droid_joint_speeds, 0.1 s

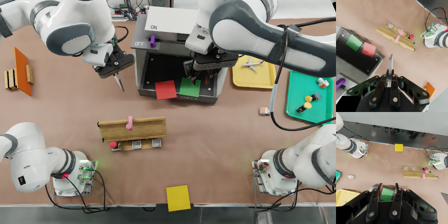R joints 46 -5 5 -100 13 87 -138, 255 -95 441, -26 2 -97, -16 98 6, 42. L joints -67 -23 17 -123 12 99 94, 320 237 405, 4 7 -100, -53 85 4, 7. Camera -88 16 1042, 35 1 -94, 0 -100 -1

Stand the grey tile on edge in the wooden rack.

[0.08, -0.24, 0.14, -0.30, -0.35, 0.27, -0.04, 0.50, 0.24, -0.18, 0.03, -0.22, 0.13, 0.05, -0.43, 1.00]
